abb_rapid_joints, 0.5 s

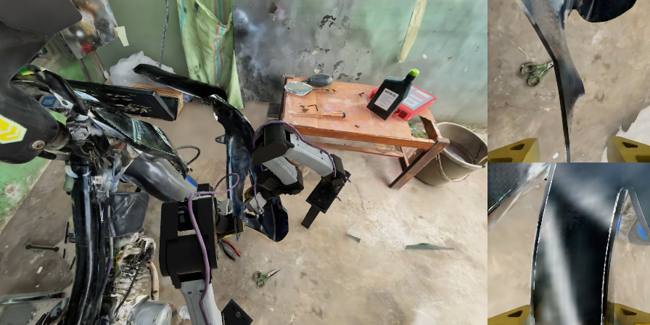R joints 38 145 18 81 0 -58, 239 -125 251, 54 43 -72, 81 -4 58, 35. L joints -42 118 59 -33 31 2, 174 40 341, -37 -35 -86, -58 -63 51, 34. Camera -28 231 1151, 38 -45 -81, -76 -64 0
T_ROB_R: MoveAbsJ [37.5,145.4,18.1,80.8,-0.3,-57.9], vmax, fine, tool0;
T_ROB_R: g_MoveTo 35.1;
T_ROB_L: MoveAbsJ [-42.2,118.4,58.9,-33.5,30.6,2.1], vmax, fine, tool0;
T_ROB_L: g_MoveTo 34.4;

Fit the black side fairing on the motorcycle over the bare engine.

T_ROB_R: MoveAbsJ [37.5,145.7,18.1,80.8,-0.4,-57.6], vmax, fine, tool0;
T_ROB_R: g_MoveTo 9.9;
T_ROB_L: MoveAbsJ [-43.6,120.7,57.4,-28.0,29.0,-1.1], vmax, fine, tool0;
T_ROB_L: g_MoveTo 24.8;
